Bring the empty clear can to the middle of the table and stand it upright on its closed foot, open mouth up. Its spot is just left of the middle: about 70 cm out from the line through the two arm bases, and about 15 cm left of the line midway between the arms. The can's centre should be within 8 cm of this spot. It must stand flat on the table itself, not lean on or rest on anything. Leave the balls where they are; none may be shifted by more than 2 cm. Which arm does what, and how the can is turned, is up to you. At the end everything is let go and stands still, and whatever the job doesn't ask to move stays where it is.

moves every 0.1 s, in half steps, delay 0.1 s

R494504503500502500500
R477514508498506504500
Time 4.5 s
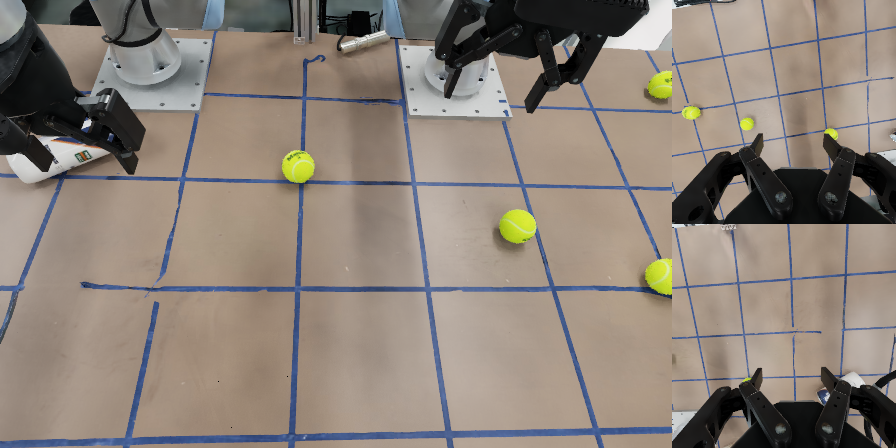C561 R436596319503600503400503501087 L545581337495599491401496513088

R453530520497514506500
R421548533494524511500
R393570553493536515500
R368590573491544520500
R349608594490554524500
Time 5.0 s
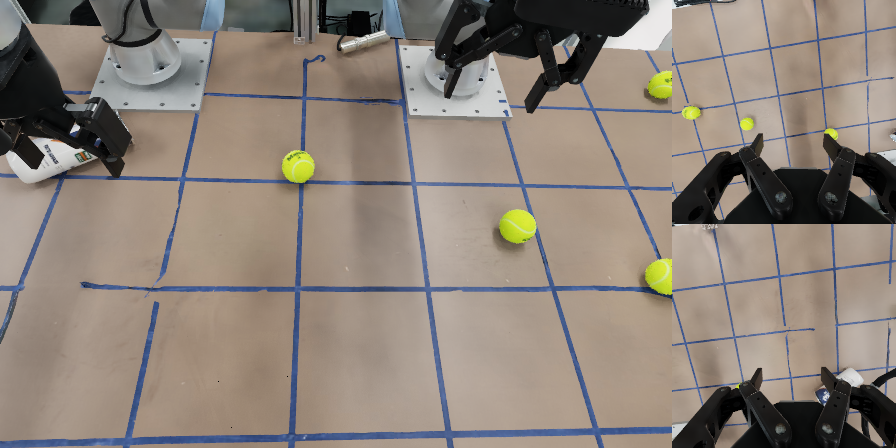C561 R426603324498600501401498513087 L545581337495599491401496513088

R337622619488560525500
R333634640487564529500
R373606616488550522500
R377610631490552524500
R383614644490554524500
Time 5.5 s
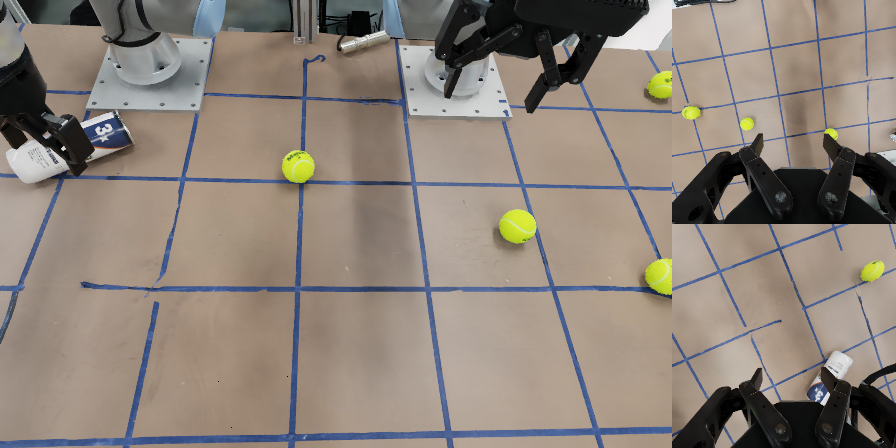C561 R403621341485599497410487541087 L545581337495599491401496513088

R381624666488560525500
R387630680487562527500
R399628684487562527500
R418620678487556527500
R435604661488550522500
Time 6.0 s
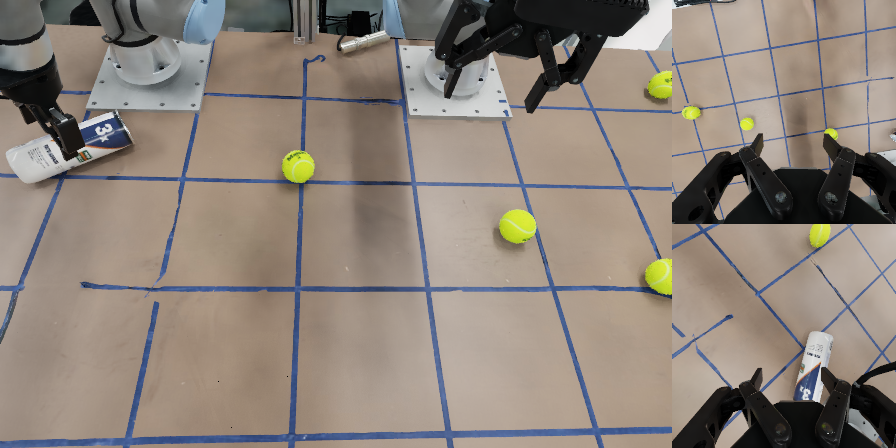C561 R386639367471596498429480567087 L545581337495599491401496513088

R452586635491540520500
R466562601493530515500
R480540566496520510500
R489522538497512506500
R495510518497506503500
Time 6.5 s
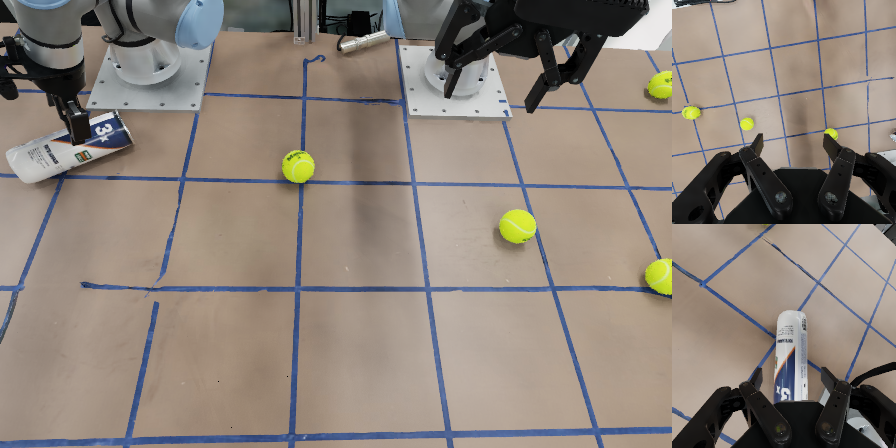C561 R380650383463593500443477579087 L545581337495599491401496513088

R497504508
hold
hold
hold
hold
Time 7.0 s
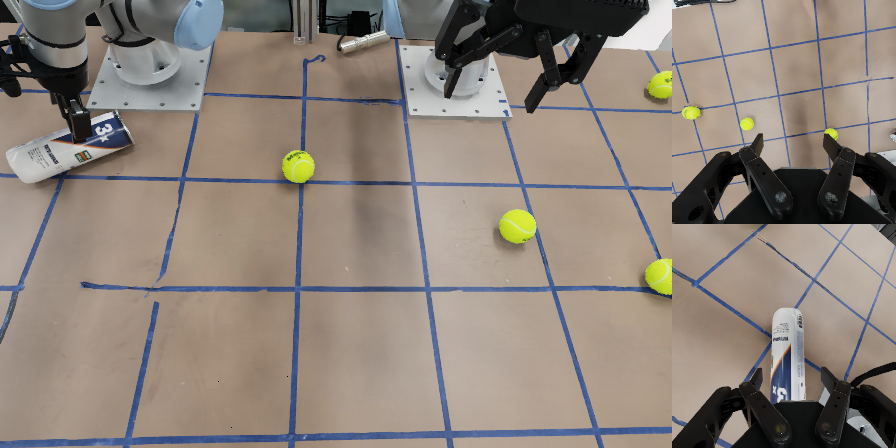C561 R380651384462593500444478580087 L545581337495599491401496513088

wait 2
R496510498
R493520498
R490530498501502499500
R487538498
R487540498501504499500
R486542500
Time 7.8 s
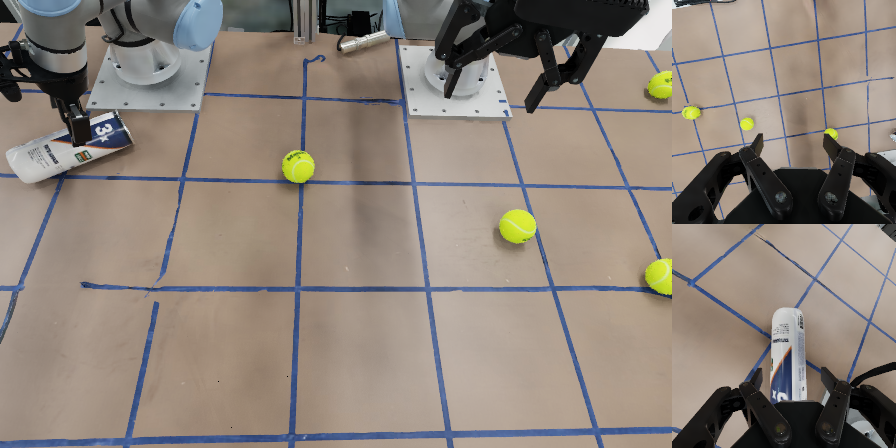C561 R379654384463593500445478580087 L545581337495599491401496513088

R486542500
R486542500500504500500
R486542500
R486542500
R484542501
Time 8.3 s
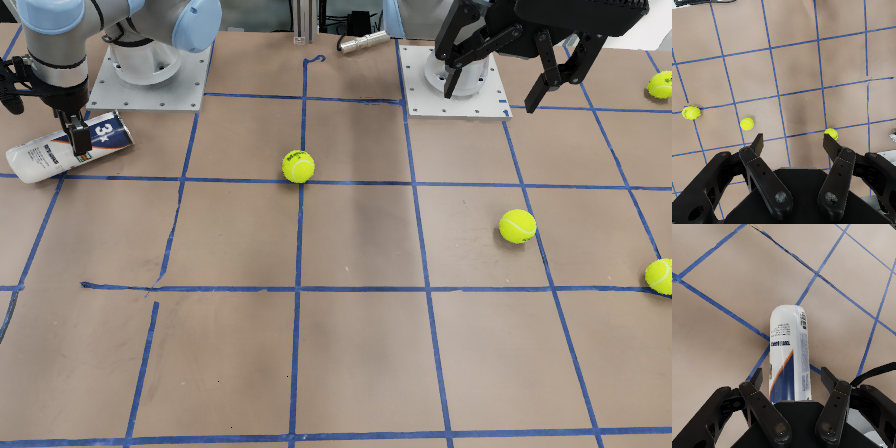C561 R377660384463593501446478581087 L545581337495599491401496513088

R484544501
R484544501
R484542501
R484538501
R487534501
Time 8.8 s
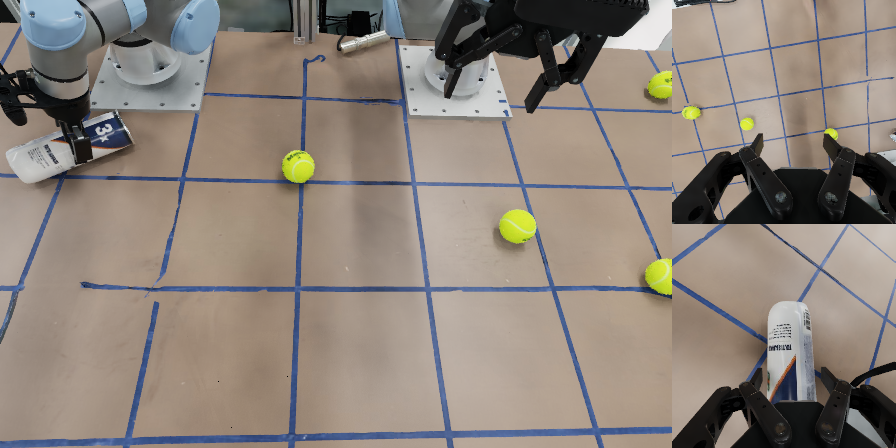C561 R374667384463593501447478582087 L545581337495599491401496513088

R490526501
R493520501
R496512501500500500460
R497508500500500500460
R500504500500500500460
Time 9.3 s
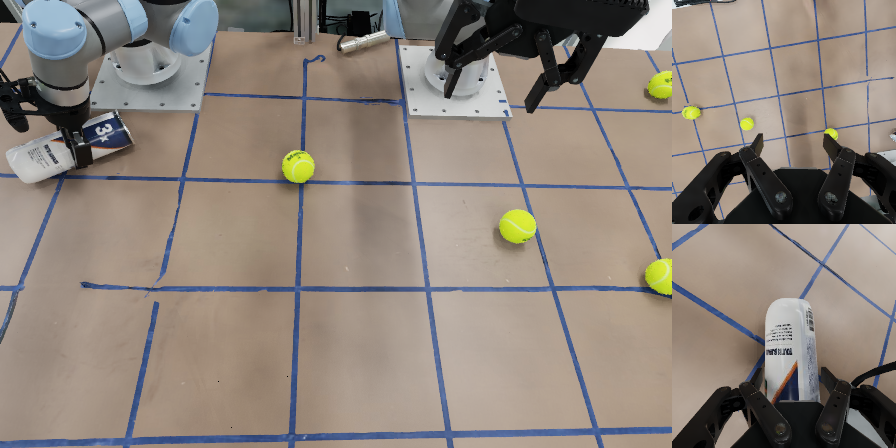C561 R373670384463593501447478582087 L545581337495599491401496513088

hold
R500490500500500500460
R500478500500500500460
R500468500500500500460
R499458499500500500460
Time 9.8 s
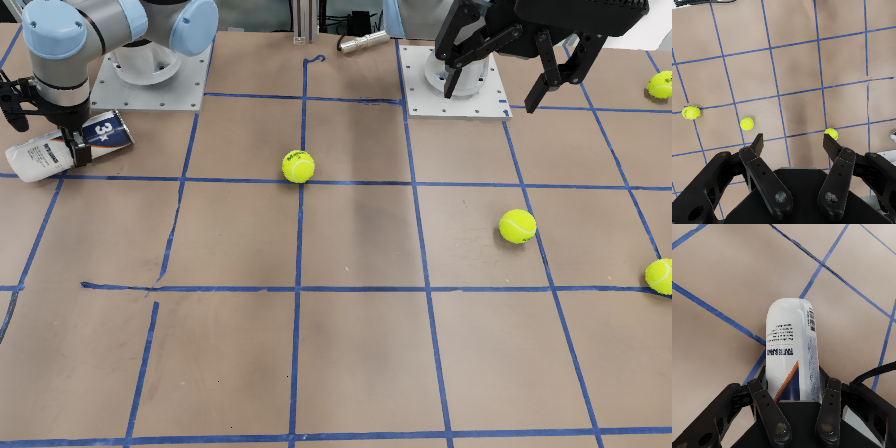C561 R373669384463593501447478582074 L545581337495599491401496513088

R499454499
R500452500
R501450499
R501450499
R501450499
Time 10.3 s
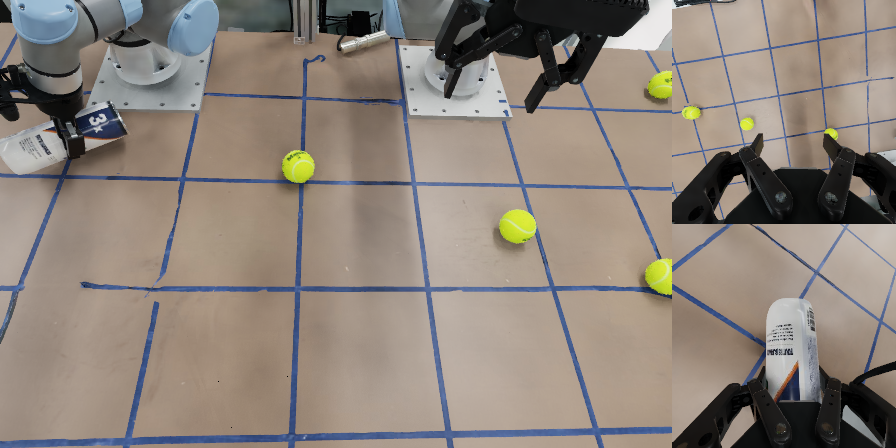C561 R373663384463593501447478582074 L545581337495599491401496513088

R501450499
R500462500
R500474500
R500484500
R499492499
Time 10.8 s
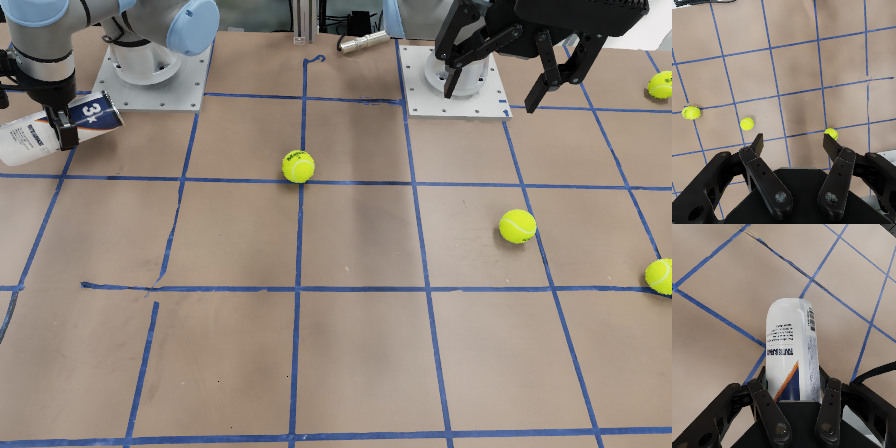C561 R373656384463593501447478582074 L545581337495599491401496513088

R499496499
hold
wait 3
R503500494
R510498476497498494490
R522496448496498487490
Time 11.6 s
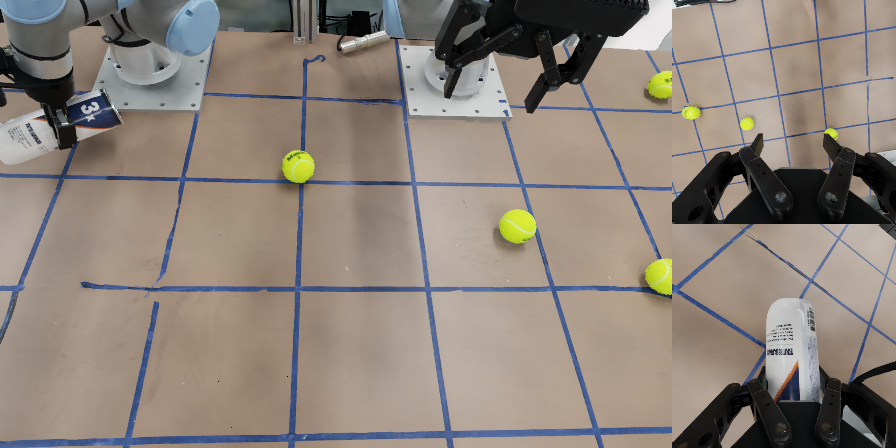C561 R373656384463593501447478582074 L545581337495599491401496513088

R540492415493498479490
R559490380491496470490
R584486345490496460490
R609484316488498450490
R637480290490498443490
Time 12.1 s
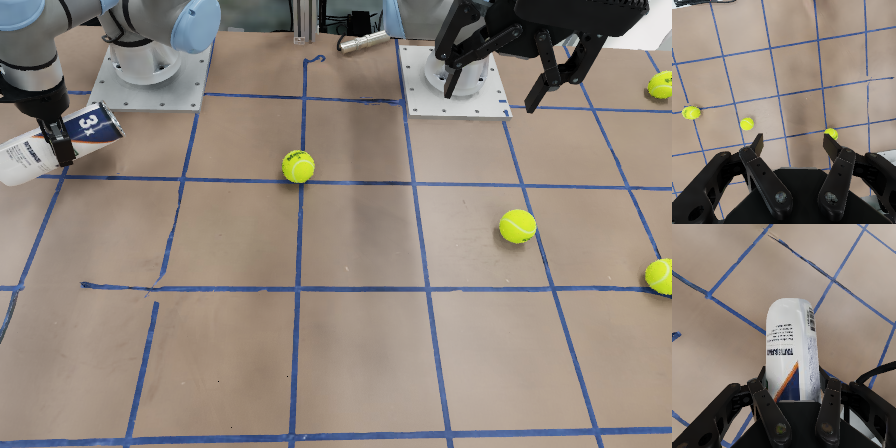C561 R381654367476597496443490581074 L545581337495599491401496513088

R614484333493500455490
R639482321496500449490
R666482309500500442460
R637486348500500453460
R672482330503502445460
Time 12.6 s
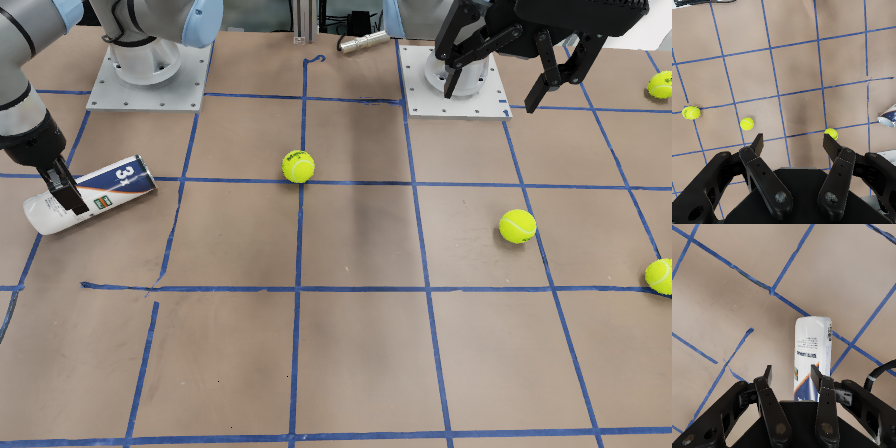C561 R401651338504600493442508581056 L545581337495599491401496513088

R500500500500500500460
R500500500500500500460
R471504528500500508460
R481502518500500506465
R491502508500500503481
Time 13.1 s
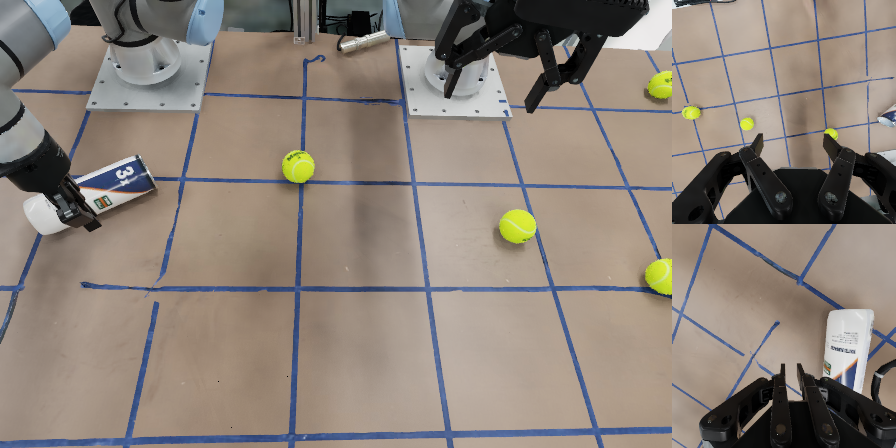C561 R406651333510599493443512581016 L545581337495599491401496513088

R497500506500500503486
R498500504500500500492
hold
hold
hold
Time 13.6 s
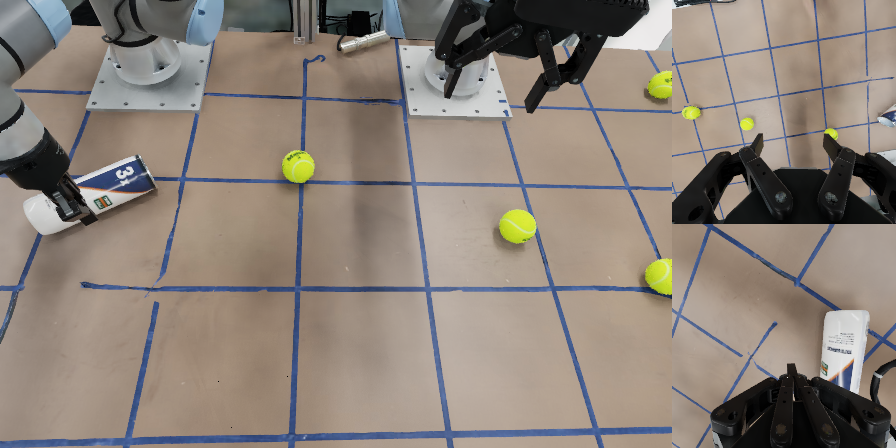C561 R405651334510599493443512581001 L545581337495599491401496513088

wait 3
R501502510498500504540
R501502521498500507540
R501502530496500510540
R501502538495500513540
R502502542495500513540
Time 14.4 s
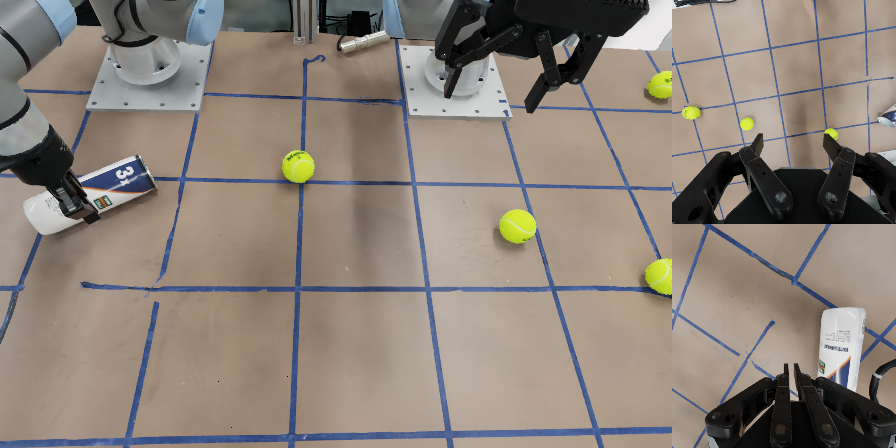C561 R406651337507599492443511581026 L545581337495599491401496513088

R500502544494500514540
R502502545494502514540
R502502545494502514540
R502502545494502514540
R502502545494500514530
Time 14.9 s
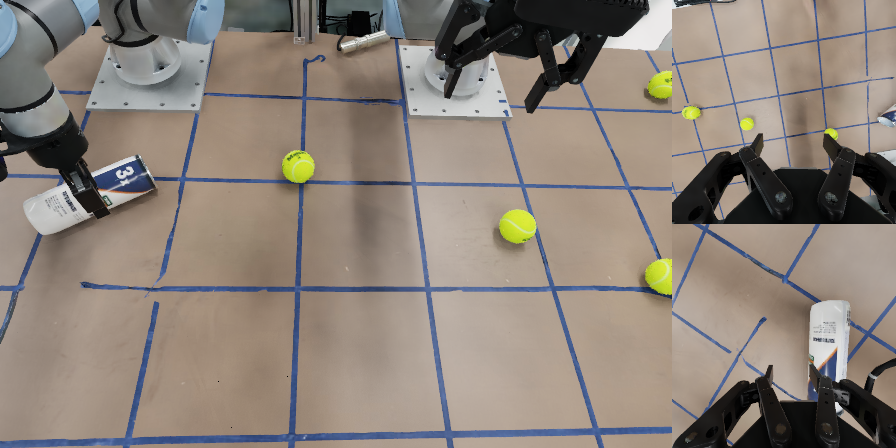C561 R406651343501599489442509581065 L545581337495599491401496513088

R500502544495500515515
R499502545494500517507
R499502545494500517505
R499502545494502517500
R502504545492502518500
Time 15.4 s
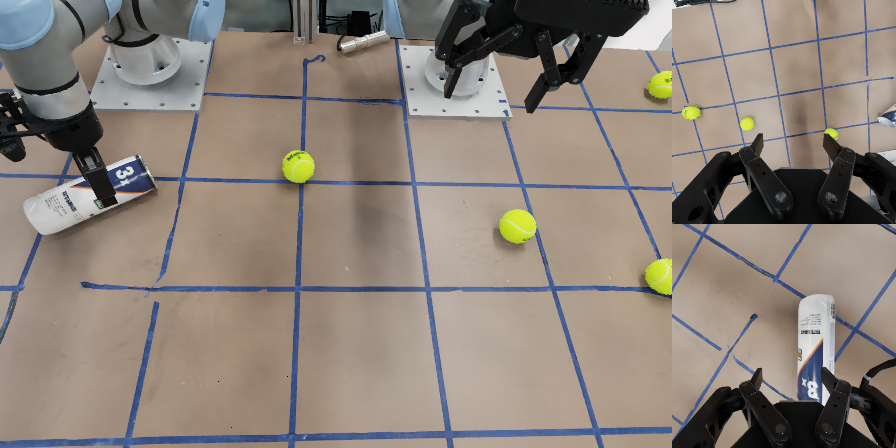C561 R406652351492599486442507581087 L545581337495599491401496513088

R500504544492502518500
R502504534494502514500
R501502533494500514500
R501502530495500513500
R499502528495500513500
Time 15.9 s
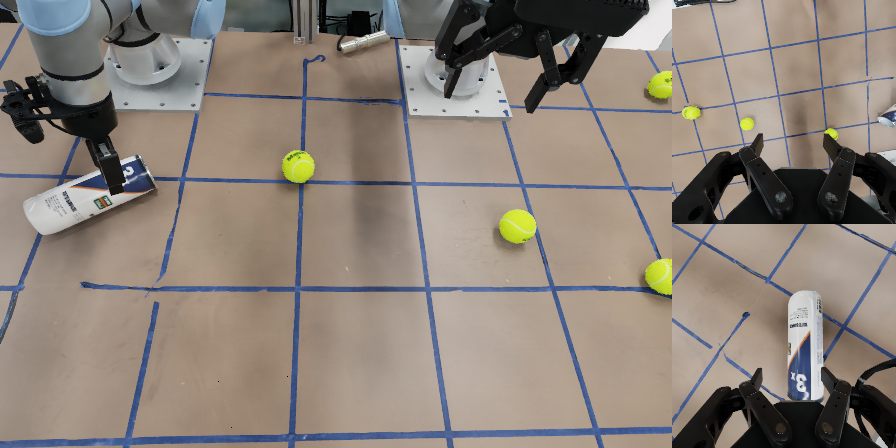C561 R406652356484597483442504581087 L545581337495599491401496513088

R499502525495500513500
R499504525495500513500
R499504523494502511500
R499502523494502511500
R500502520494502511500
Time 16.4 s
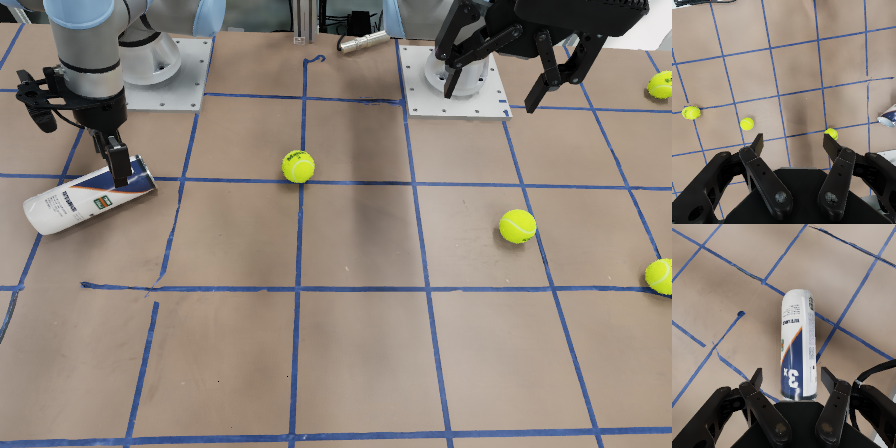C561 R406653360478596481442503581087 L545581337495599491401496513088

R501502518496500510500
R500502517496500510500
R500502514496500510500
R500502514497500508500
R500502511497500508500
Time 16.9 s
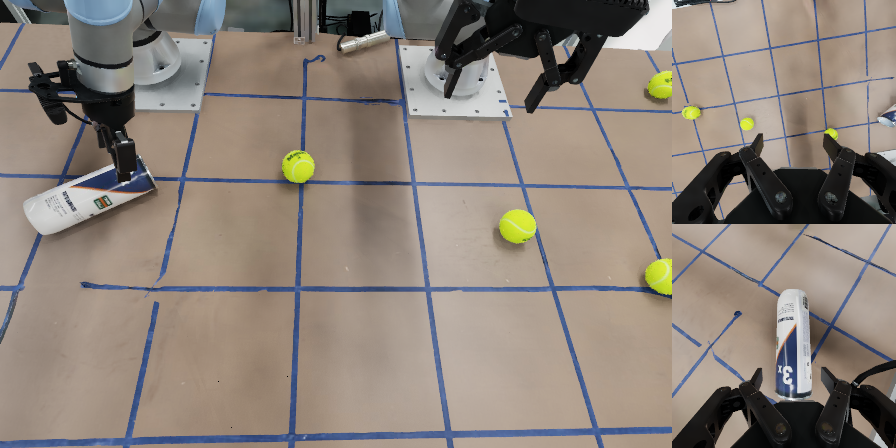C561 R406653363473594479442502582087 L545581337495599491401496513088

R498502510498500507500
R500502508497500506500
R500502508497500506500
R500502508497500506500
R500502508497500506500
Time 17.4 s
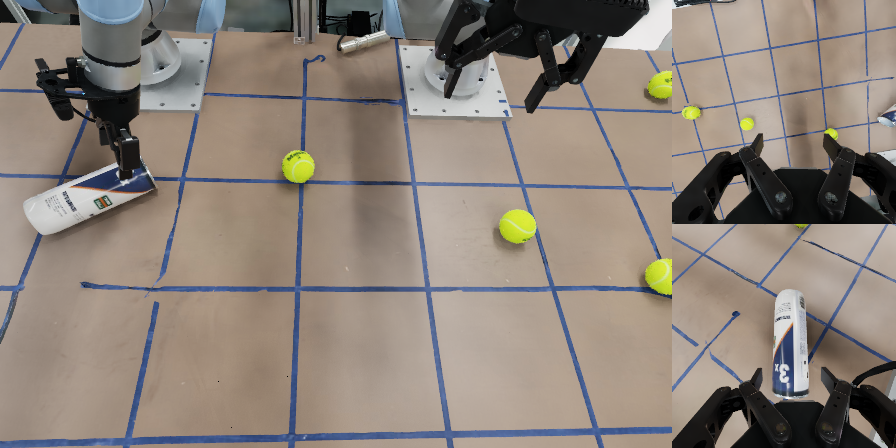C561 R406654365470593478442501581087 L545581337495599491401496513088

R500502506497502506500
R500502506497502506500
R500502506498502507500
R500502506498500507500
R500502508498500507500
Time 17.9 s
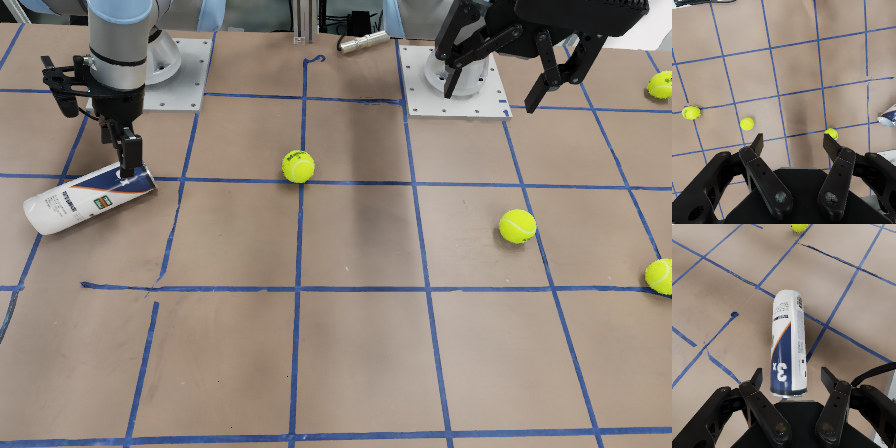C561 R406654366467592477443500582087 L545581337495599491401496513088

R500502508497500506500
R500502508497500506500
R500500506
hold
hold
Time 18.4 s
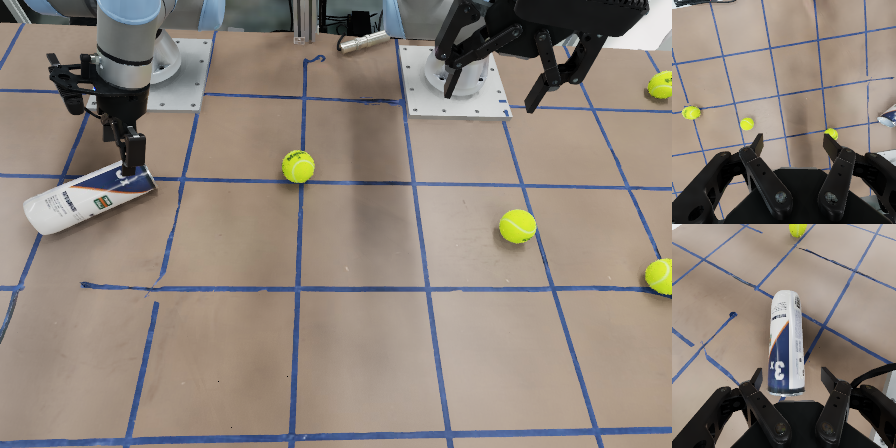C561 R406654367465591476442499582087 L545581337495599491401496513088

hold
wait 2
R500506492500502500500
R502512484500504500500
R499522482
R495528480
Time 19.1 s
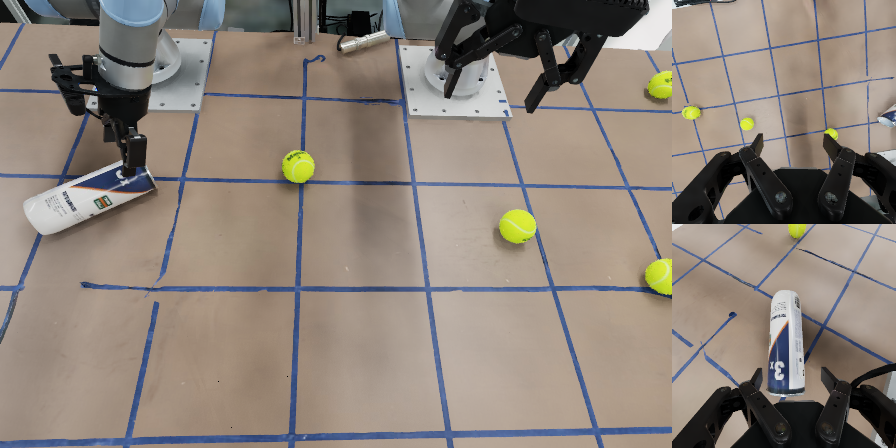C561 R406655366464590476443499582087 L545581337495599491401496513088

R492534483
R488538484
R485540487
R483542488
R483542488
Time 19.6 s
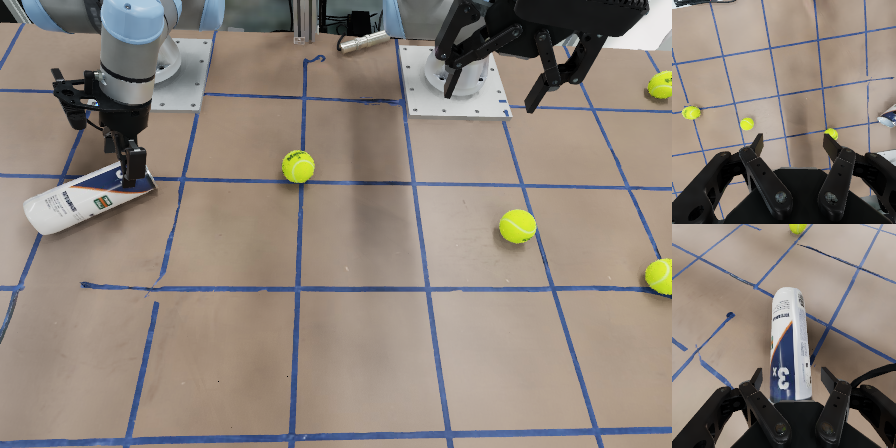C561 R404660364464590476444499583087 L545581337495599491401496513088

R483542488
R485542490
R485542490
R486538491
R487532493
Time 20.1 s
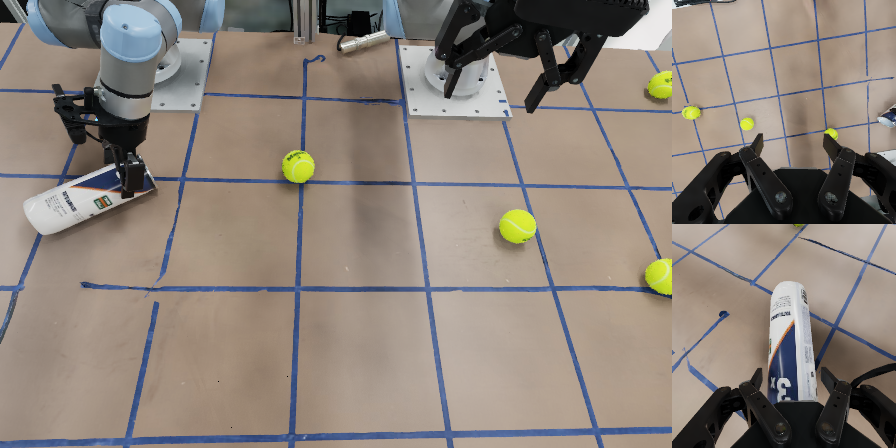C561 R402666362464590476444499583087 L545581337495599491401496513088

R490524493
R493518496
R496512496500502497460
R497508497500502497460
R499506499499502499460
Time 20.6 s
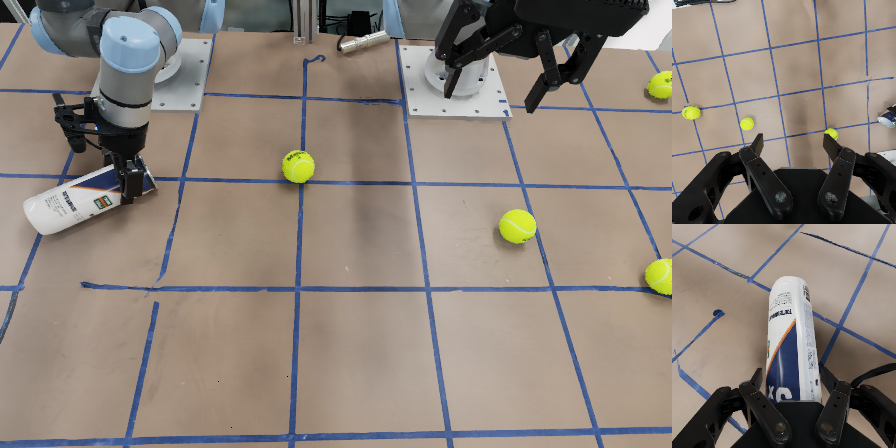C561 R401670361464590476444500583087 L545581337495599491401496513088

hold
R499490499500500500460
R500478500500500500460
R500466500503500497460
R500456500504500493460
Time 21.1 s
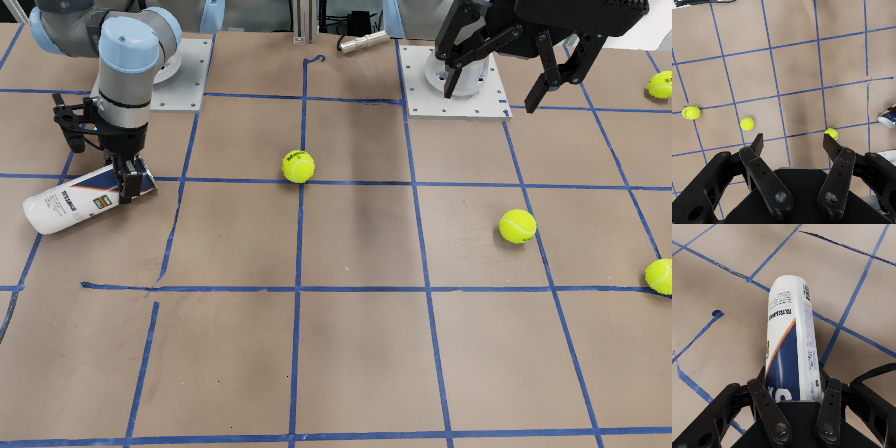C561 R401669362464590477445500583074 L545581337495599491401496513088

R500452500507500490490
R500450500509500489490
R501450499509500486490
R501450499509500486490
R501450499509498486490
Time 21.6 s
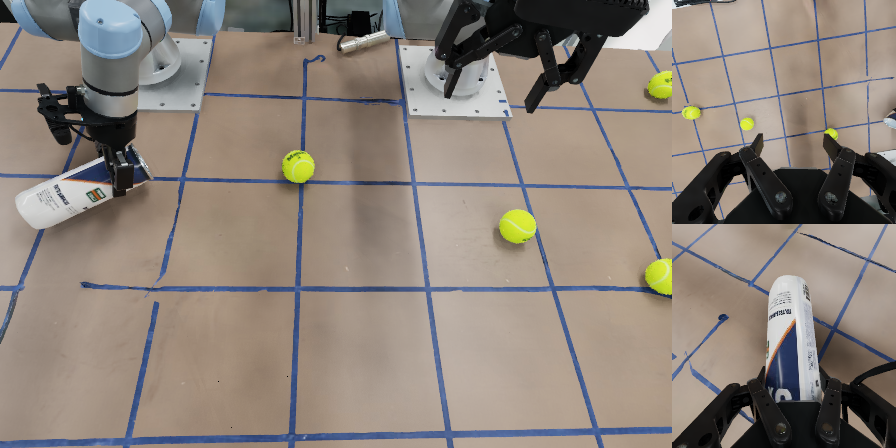C561 R401662362470593480445500583074 L545581337495599491401496513088

R503450500509498486490
R501460501507498490490
R500472500504500493490
R500482500
R500490500
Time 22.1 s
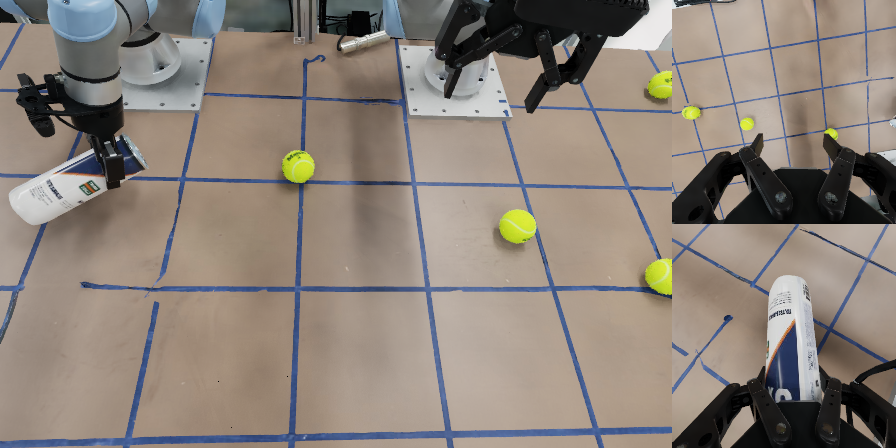C561 R401656362475595484444500583074 L545581337495599491401496513088

R500494500
R500496500
hold
hold
hold
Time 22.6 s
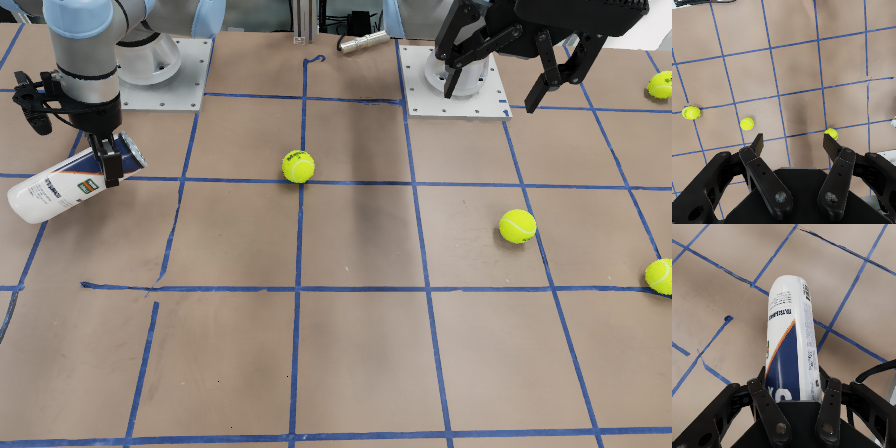C561 R401656362475596484445500583074 L545581337495599491401496513088

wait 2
R503500494
R510496479496504496490
R522492457492508491490
R540486429485512484490
R556480399478518477490
R577474372474524470490
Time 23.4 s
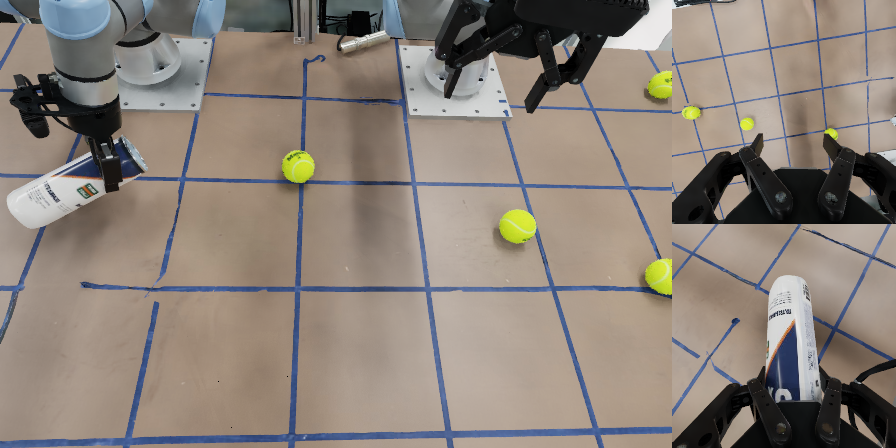C561 R404654356479596481448506585074 L545581337495599491401496513088

R597466347470528462490
R619462326467532454490
R640456308466536447490
R662452296467538440490
R631464342476528451490
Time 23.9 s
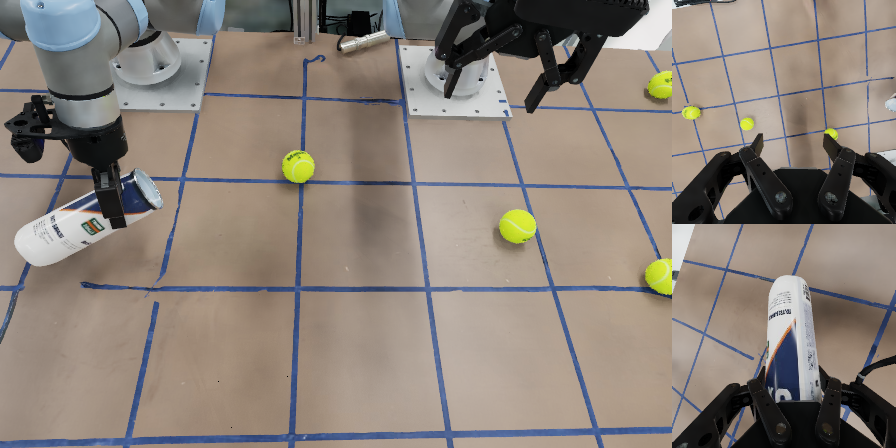C561 R421649331496594467466530589074 L545581337495599491401496513088

R648462339479528446490
R665460337482528440490
R695454325483530430490
R659464362487524443490
R679462363490524438490
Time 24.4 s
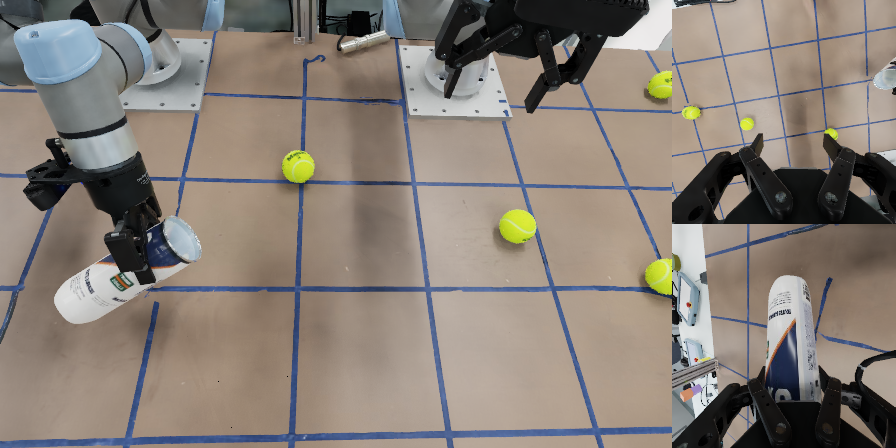C561 R445642305518588455492547588074 L545581337495599491401496513088

R696460369495522433490
R721458367499522424490
R679468398501516438490
R693468407506514434490
R701470419510512432490
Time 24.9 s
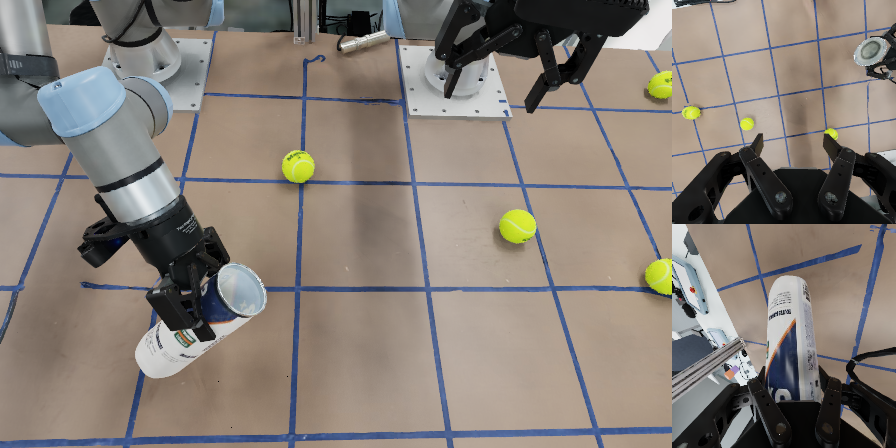C561 R473637286541576450518547587074 L545581337495599491401496513088

R720470426514510428490
R731470438520506426490
R732474453524502427490
R721480471527498430490
R705484487528496437490
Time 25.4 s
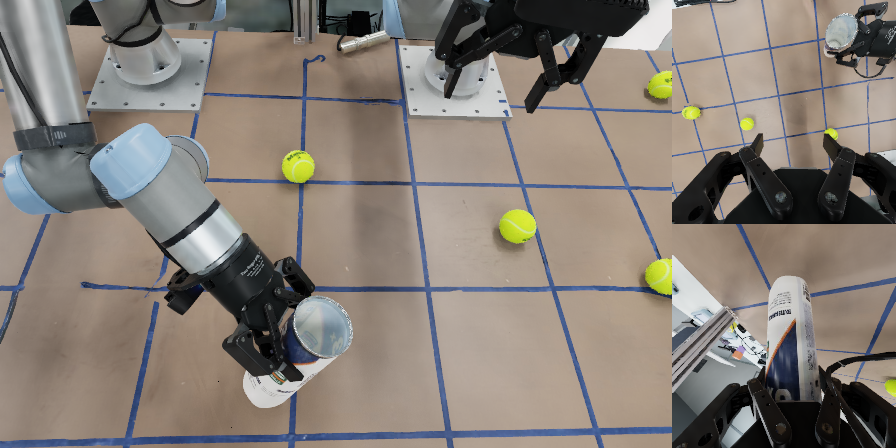C561 R506632276565560454536528589074 L545581337495599491401496513088

R684490502528494443490
R660494511527492453490
R634498516524492461490
R604500517521492469490
R575502515515494478490
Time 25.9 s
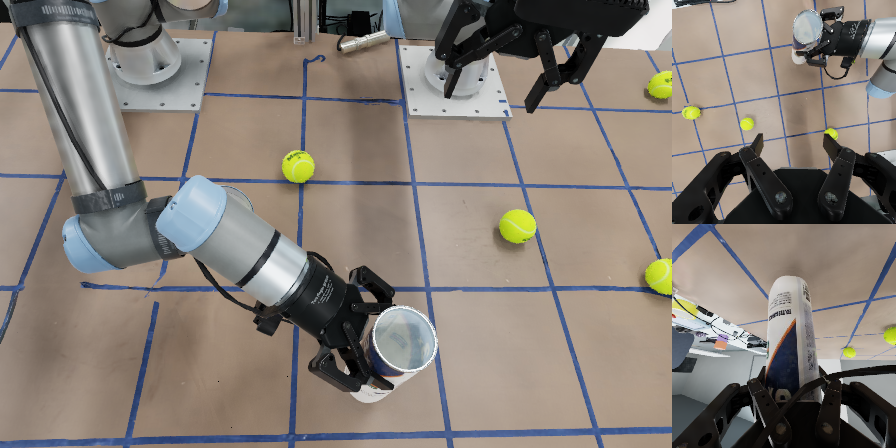C561 R531630276581546464538506592074 L545581337495599491401496513088

R548502510509496486490
R528502506506498492490
R515502505
R508504503
R504504502
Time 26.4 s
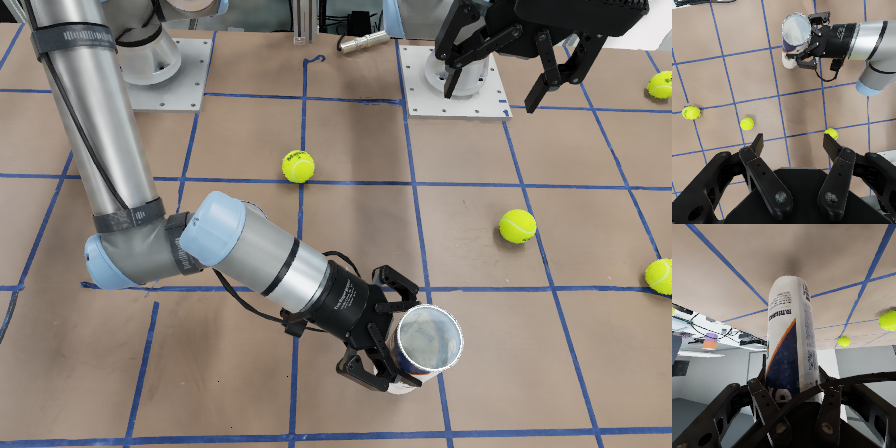C561 R536630277584543467537500593074 L545581337495599491401496513088

R504504502
hold
hold
hold
hold
